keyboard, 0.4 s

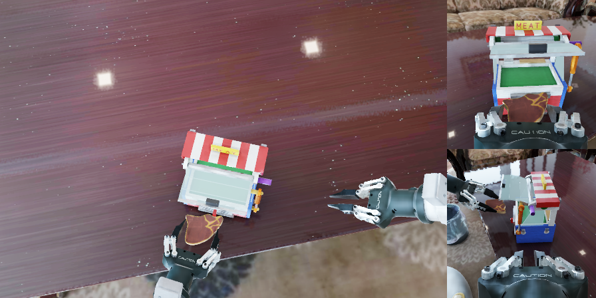R 218 967 262, -74 65 20, 26 0 97, 19. L -48 1052 229, 26 50 83, 96 0 -29, 71. Camera 1148, 0 93 36, 100 0 0

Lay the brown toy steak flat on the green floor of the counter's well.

L> d15 w2 e2 x41
